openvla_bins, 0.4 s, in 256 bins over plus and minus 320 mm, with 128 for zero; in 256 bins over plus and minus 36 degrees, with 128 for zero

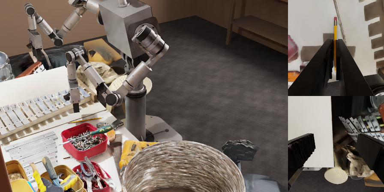R -679 -254 2283, -1 86 51, -53 -44 73, 72. L -346 68 1835, 0 86 51, -27 -49 83, 5. Camera 1080, 0 -85 -52

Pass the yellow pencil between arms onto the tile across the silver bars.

128 128 128 128 128 128 255 132 129 129 128 128 128 79
